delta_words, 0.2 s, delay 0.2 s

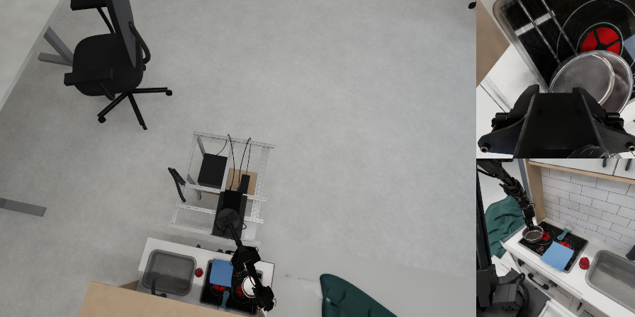R 100 1339 -202, -17 98 13, -77 -21 60, 34. Camera 1434, 0 94 33, 100 0 0

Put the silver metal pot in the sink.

R down 7 near 2 tipaway 0 close 34
